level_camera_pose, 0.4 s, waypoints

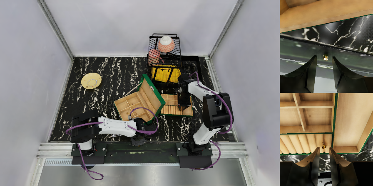R 259 912 418, 1 100 4, 100 -1 -9, 20. L -21 932 199, -6 99 13, 97 3 23, 30. Camera 955, -1 86 51, 100 1 0
R565728354501600504600499491020 L495733300494599513597503523030

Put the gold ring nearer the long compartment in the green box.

R565731355501600505600499492020 L496735300495599512596501527030
